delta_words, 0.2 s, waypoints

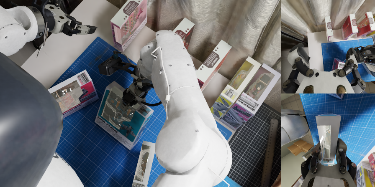R -39 944 295, -40 87 -28, 55 47 69, 41. L -168 772 500, 56 61 56, 71 0 -71, 120. Camera 1092, 0 94 33, 100 0 0

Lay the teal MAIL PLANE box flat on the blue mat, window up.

R left 2 up 2 away 1 tipaway 1 tipright 1 open 39
